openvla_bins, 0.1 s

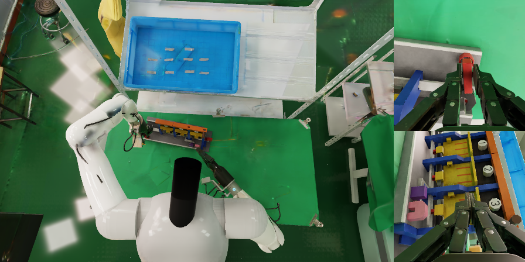R 9 101 1248, -67 -71 23, 10 -39 -91, 0. L -287 21 1322, 0 30 95, -100 -4 1, 15. Camera 1347, 1 -30 -95

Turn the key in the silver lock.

128 128 128 128 128 128 0 128 128 129 128 128 128 0
